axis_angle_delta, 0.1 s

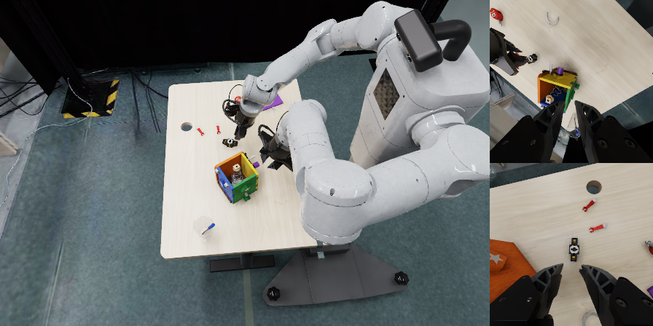R 394 -231 89, 29 -5 -96, -25 -97 -3, 34. L 322 -17 215, 29 -9 -95, -60 75 -26, 16. Camera 428 470 1071, -4 -50 -86, -100 9 0

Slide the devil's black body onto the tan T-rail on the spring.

right position: 0.0 0.0 -0.5; rotation: -0.31 0.88 -0.37 1.1
left position: 0.0 0.0 0.0; rotation: 0.71 0.10 -0.70 0.1; gripper: 1.6
